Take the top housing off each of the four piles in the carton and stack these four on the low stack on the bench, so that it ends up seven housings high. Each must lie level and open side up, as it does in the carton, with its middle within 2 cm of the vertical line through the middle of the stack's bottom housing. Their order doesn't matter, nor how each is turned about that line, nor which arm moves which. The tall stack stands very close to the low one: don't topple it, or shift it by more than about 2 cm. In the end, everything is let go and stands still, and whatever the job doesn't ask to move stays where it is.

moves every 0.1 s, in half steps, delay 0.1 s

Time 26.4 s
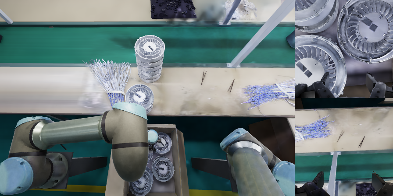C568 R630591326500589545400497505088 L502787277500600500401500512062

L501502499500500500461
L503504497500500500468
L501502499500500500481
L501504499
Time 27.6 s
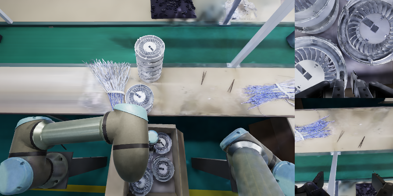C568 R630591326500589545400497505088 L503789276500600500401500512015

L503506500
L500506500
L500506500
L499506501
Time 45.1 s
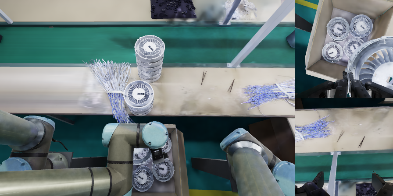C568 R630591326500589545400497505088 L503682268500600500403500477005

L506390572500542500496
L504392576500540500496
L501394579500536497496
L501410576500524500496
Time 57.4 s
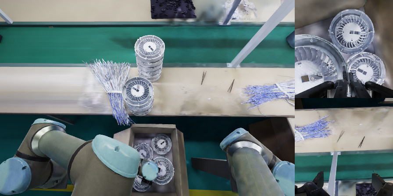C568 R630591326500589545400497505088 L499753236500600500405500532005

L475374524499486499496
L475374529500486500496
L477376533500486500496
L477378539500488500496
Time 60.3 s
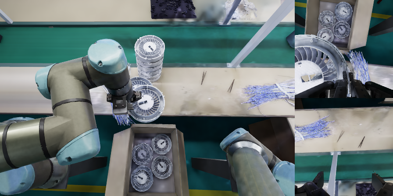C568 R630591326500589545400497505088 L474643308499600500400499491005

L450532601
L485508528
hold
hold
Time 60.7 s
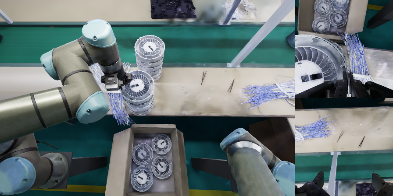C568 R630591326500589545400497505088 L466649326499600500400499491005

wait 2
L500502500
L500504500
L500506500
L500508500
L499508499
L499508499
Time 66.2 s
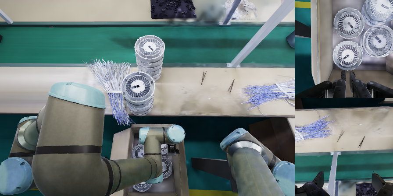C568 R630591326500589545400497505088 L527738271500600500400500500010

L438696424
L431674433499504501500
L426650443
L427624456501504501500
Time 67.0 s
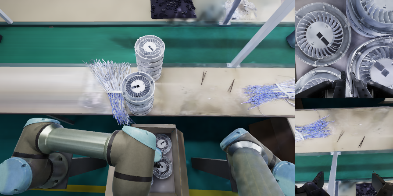C568 R630591326500589545400497505088 L506789252500600500400500504010

L493506498
hold
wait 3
L499502499500500500505
L500504500500500500505
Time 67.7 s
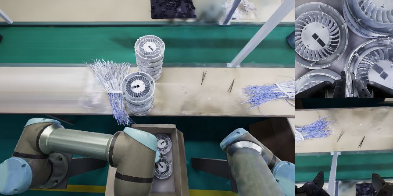C568 R630591326500589545400497505088 L505791252500600500400500505010

L500504500500500500505
L503504500
L503504500
L503506500
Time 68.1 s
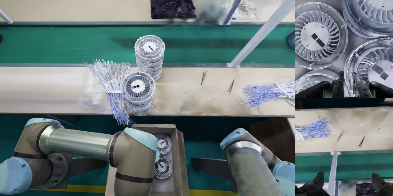C568 R630591326500589545400497505088 L505791252500600500400500505016

L500506500
L500506500
L503504500
L503504500
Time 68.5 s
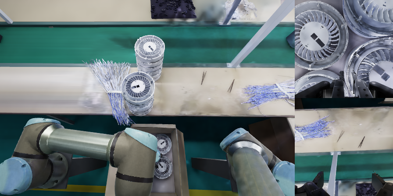C568 R630591326500589545400497505088 L505792252500600500400500505016

L503504500
L500506500
L500506500
L500506500
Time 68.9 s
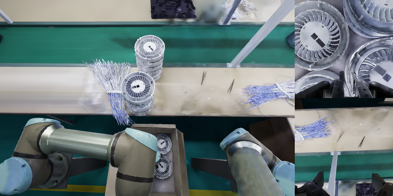C568 R630591326500589545400497505088 L505793252500600500400500505016

L500506500
L503506500
L503506500
L503504500
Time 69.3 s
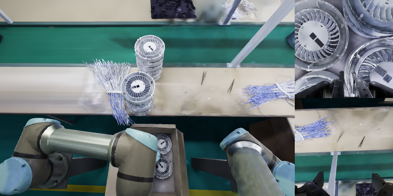C568 R630591326500589545400497505088 L505794252500600500400500505016

L500504500
L500504500
L500506500
L500506500
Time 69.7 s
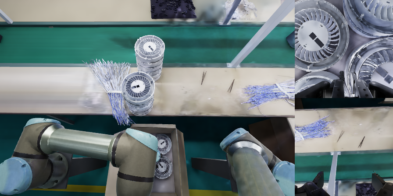C568 R630591326500589545400497505088 L505795252500600500400500505016

L500506500
L503504500
L503506500
L503506500
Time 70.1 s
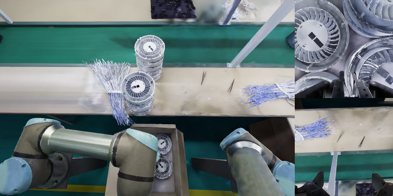C568 R630591326500589545400497505088 L505796252500600500400500505016

L500506500500500500485
L500504500500500500485
L500502500500500500486
hold
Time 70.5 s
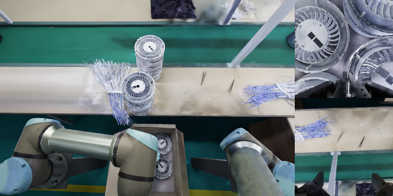C568 R630591326500589545400497505088 L505797252500600500400500505004

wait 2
L501484499
L501466499
L506432497
L510412496
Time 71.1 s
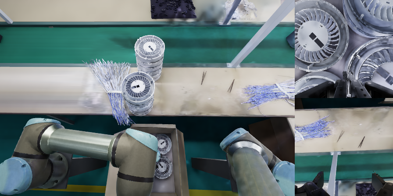C568 R630591326500589545400497505088 L505793252500600500400500505004

L514386495
L516374493
L519364493
L519364493
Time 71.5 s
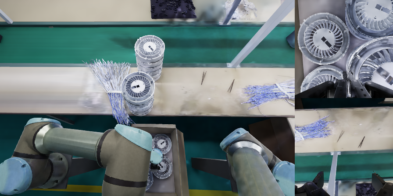C568 R630591326500589545400497505088 L507774251500600500400500505004

L517364498
L514362500
L513362505
L511362509
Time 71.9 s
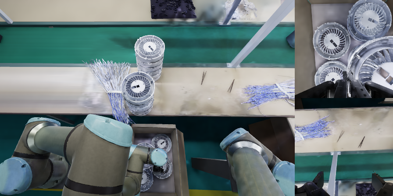C568 R630591326500589545400497505088 L510750250500600500400500505004

L510364513
L508366517
L505366520
L504366521
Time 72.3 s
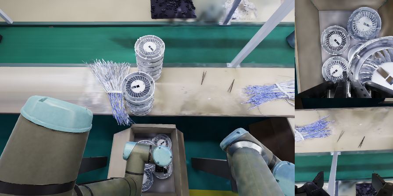C568 R630591326500589545400497505088 L511726252500600500400500505004

L501366527
L501366530
L499366534
L498366535
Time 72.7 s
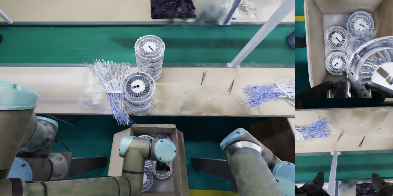C568 R630591326500589545400497505088 L511702257500600500400500505004

L495368541
L492370544
L490372548
L489372549
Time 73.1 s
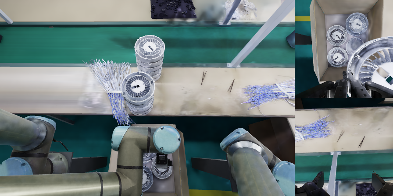C568 R630591326500589545400497505088 L510679264500600500400500505004

L489374555
L486376558
L485380562
L484382565
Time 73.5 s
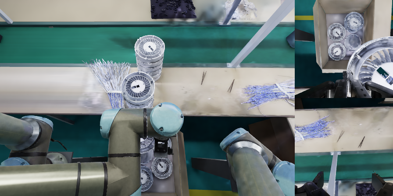C568 R630591326500589545400497505088 L508657274500600500400500505004

L483384572
L483388577
L486406575
L490422571
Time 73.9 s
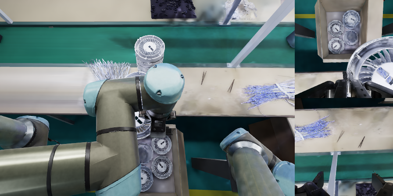C568 R630591326500589545400497505088 L505637287500600500400500505004

L495456544
L497480520
hold
hold
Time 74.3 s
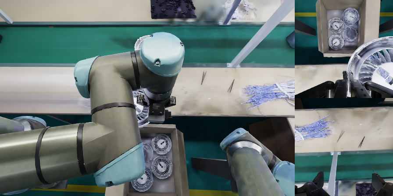C568 R630591326500589545400497505088 L504629294500600500400500505004

hold
L503512538
L506540625
L500568711
L489566702
L489538613
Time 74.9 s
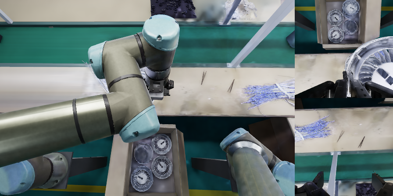C568 R630591326500589545400497505088 L504637317500600500400500505004

L497510531
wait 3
L500502500
hold
L500506500
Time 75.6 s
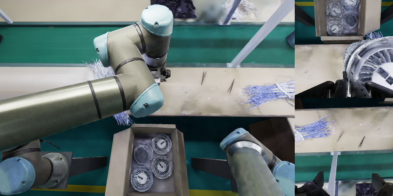C568 R630591326500589545400497505088 L504640326500600500400500505004

L500506500
L500508500
L499508499
L499508499
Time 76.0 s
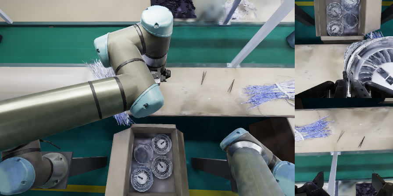C568 R630591326500589545400497505088 L504641326500600500400500505004

L499508499
L500500500
hold
hold
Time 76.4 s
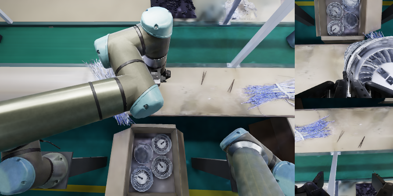C568 R630591326500589545400497505088 L504641326500600500400500505004

hold
L500500500500500500514
L500500500500500500506
L500480500500500500506
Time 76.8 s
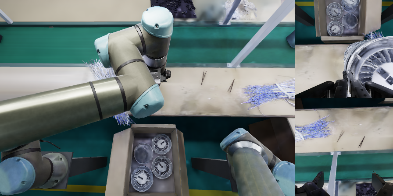C568 R630591326500589545400497505088 L504641326500600500400500505010

L500462500500500500495
L508430500
L514412500
L540400498501500499540
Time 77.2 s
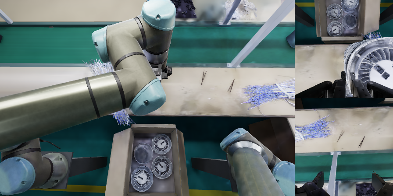C568 R630591326500589545400497505088 L505633326500600500400500505010

L557404498501500499540
L571420499500500500540
L566436500500500500540
L542466498500500500540
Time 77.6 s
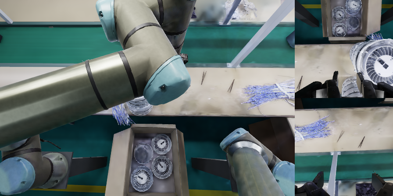C568 R630591326500589545400497505088 L514617326500600500400500505044

L518486499500500500538
L500502500500500500525
L499502501500500500512
hold
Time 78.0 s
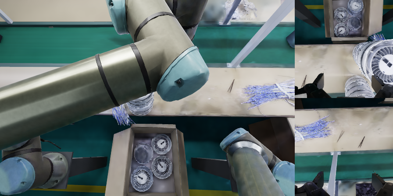C568 R630591326500589545400497505088 L518614326500600500400500505088

hold
hold
hold
hold
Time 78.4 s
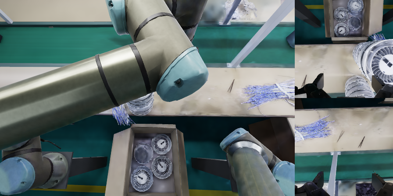C568 R630591326500589545400497505088 L518614326501600500400501505088

hold
hold
hold
hold
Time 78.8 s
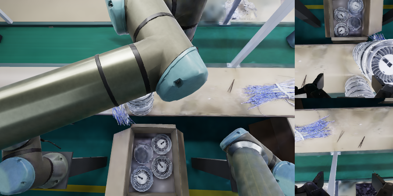C568 R630591326500589545400497505088 L518614326500600500400500505088

hold
hold
hold
hold
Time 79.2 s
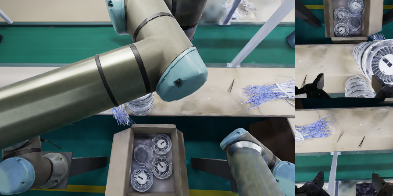C568 R630591326500589545400497505088 L518614326501600500400501505088

done
